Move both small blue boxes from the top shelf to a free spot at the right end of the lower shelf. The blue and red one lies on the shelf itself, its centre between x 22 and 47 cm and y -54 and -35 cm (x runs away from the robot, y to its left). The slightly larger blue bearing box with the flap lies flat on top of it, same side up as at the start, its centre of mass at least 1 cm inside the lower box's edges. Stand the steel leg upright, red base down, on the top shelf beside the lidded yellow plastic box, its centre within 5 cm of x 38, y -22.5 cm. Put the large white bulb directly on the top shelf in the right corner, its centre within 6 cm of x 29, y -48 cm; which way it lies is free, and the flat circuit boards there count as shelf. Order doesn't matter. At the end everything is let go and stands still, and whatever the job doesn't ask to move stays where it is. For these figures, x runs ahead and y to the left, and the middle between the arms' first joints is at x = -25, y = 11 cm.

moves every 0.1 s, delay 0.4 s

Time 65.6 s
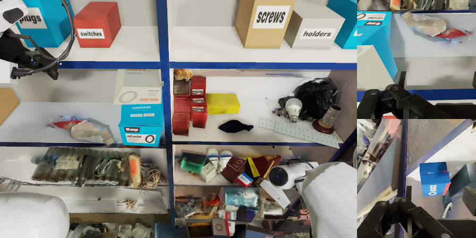C544 R640738385557574536447499585071e646588317 L410578367499588547400498502088e422533217

R490415457500507496500e493428463
R494413466501506494500
R497414471501505493500
R502416483502503490500e478435468
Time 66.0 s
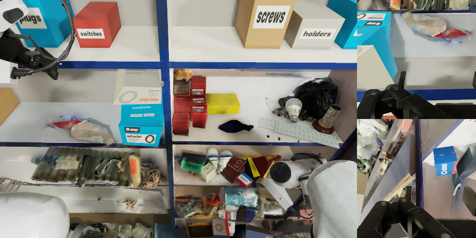C544 R635718372559574531456499590071e649572307 L410578367499588547400498502088e422533217

R506418493503501488500e475440472
R510426503502499488500
R512434510501498489500
R515444518500497490500
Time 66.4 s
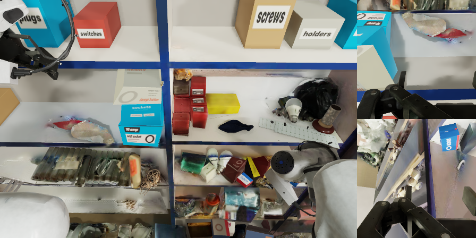C544 R632694366564571529461498592071e648555296 L410578367499588547400498502088e422533217

R516450524500496491500
R515460529499495493500e483477492
R516467533499494496500e487484493
R516477537498494499500
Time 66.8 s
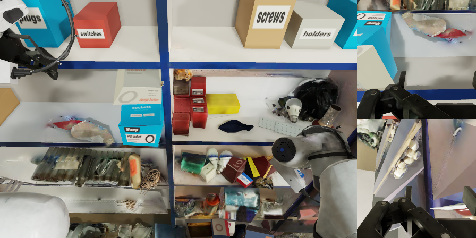C544 R635671370572561532461497592071e642541289 L410578367499588547400498502088e422533217

R517483539497494501500
R516487539497494501500
R514489538498494502500
R511491536498494502500
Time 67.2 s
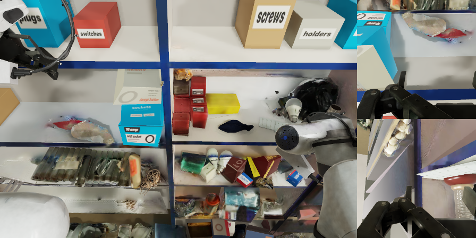C544 R640658379575554538456498590071e637535286 L410578367499588547400498502088e422533217

R508493536498494502500
R506495534498494502500
R504496533498494502500
R503499530498494503500
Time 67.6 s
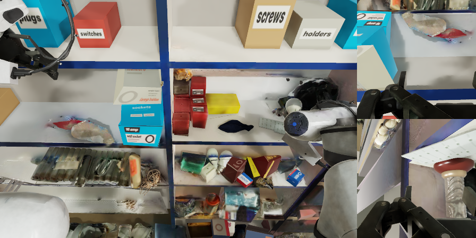C544 R647653390574554540452499588071e637534286 L410578367499588547400498502088e422533217

R502502528498495503500
R501504524498496503500
R500506522498496503500
R497509517498496504500
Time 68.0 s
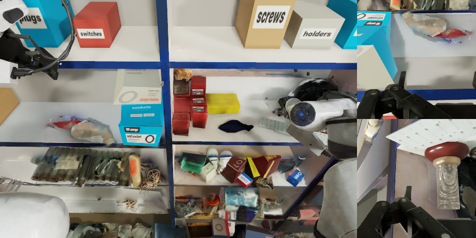C544 R651649398573553543449500586071e637534286 L410578367499588547400498502088e422533217

R495511513498497504500
R494512510498498504500
R493512509498498504500
R493511509498498504500
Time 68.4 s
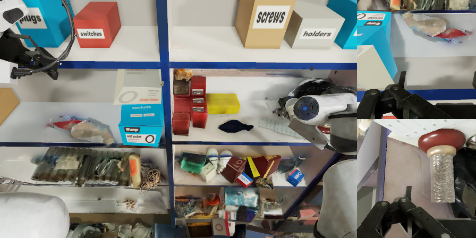C544 R653646403572553545447501585071e637534287 L410578367499588547400498502088e422533217

R493511509498498504500
R495510508498498504500
R497508506499499503500
R498505503
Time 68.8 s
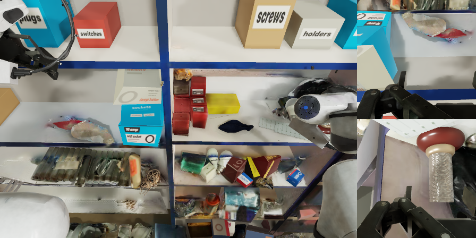C544 R653646403571553545446501584071e637535288 L410578367499588547400498502088e422533217

R499502500
hold
R500498498
R501497498
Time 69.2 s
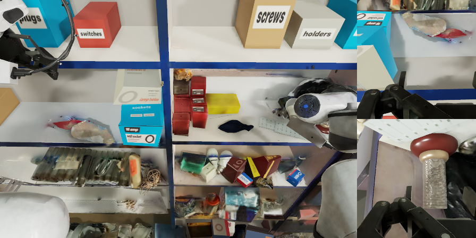C544 R652649406569556546444500583071e639537289 L410578367499588547400498502088e422533217

R501497498
R501497498
R501497498
R501497498
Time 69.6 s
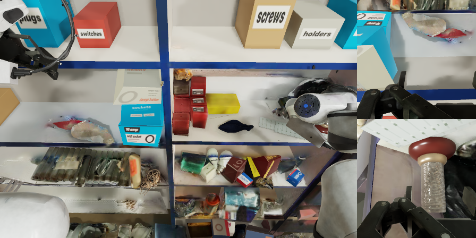C544 R651650406568557546444500583071e640538289 L410578367499588547400498502088e422533217

R501497498
R501497498
R501497498
R501497498
R501497498
R501497498
R501497498
R500498498
R499499499
R498500499
R498500499
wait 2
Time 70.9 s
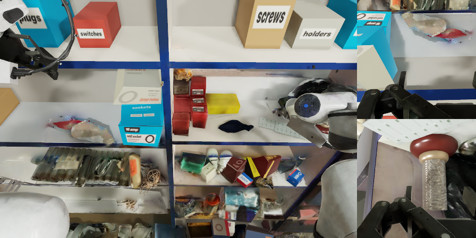C544 R652649406569556546444500583071e639537289 L410578367499588547400498502088e422533217

hold
R505502504502499498493
R510503508503497496493
R516504512504496494493
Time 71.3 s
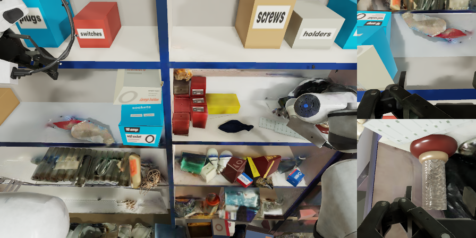C544 R652649406569556546444500583071e639537289 L410578367499588547400498502088e422533217

R519505515505495493500
R518505516505495494500
R514506518505495495500
R510506519504495496500
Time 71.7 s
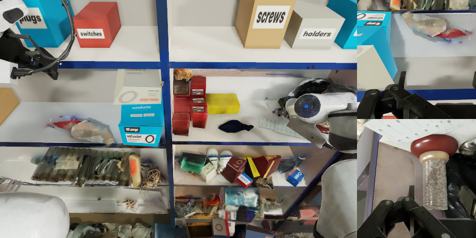C544 R652649405569555546444500583064e639537288 L410578367499588547400498502088e422533217

R508507519504495496500
R505508518503496498500
R505509518504496498500
R506509518504496498500e504510513
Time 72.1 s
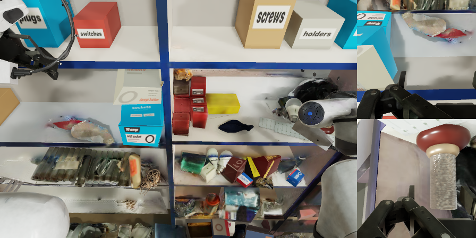C544 R658649406571550550442501582064e640538288 L410578367499588547400498502088e422533217

R506510517504496498500e504510514
R505510517503496498500
R504507516502496498500
R502505514502496498500
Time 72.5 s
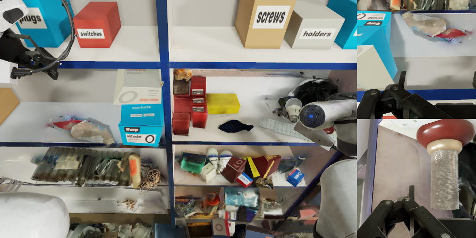C544 R659649408571547552441501581064e640538289 L410578367499588547400498502088e422533217

R502505513502496499500
R501505512502496499500
R502505511502497499500
R501505510502498499500
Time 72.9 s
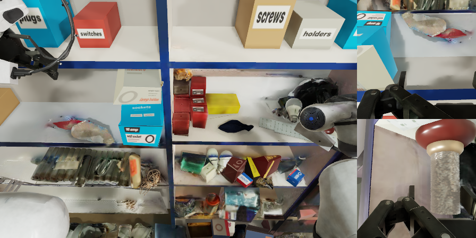C544 R661650409571546553440501580064e640539291 L410578367499588547400498502088e422533217

R500505508
R498504506
R499504503
R500503501
